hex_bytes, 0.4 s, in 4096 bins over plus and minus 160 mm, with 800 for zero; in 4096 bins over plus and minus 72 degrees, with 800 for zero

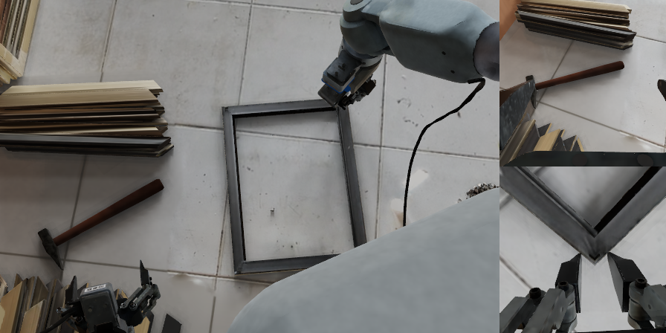R 194 1177 506, 0 100 0, -76 0 64, 25. L -220 969 130, -20 58 79, 97 0 24, 101. Camera 1204, 0 96 29, 100 0 0

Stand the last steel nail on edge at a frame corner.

81C7F87977FF7FD800BE8800800800800800800000
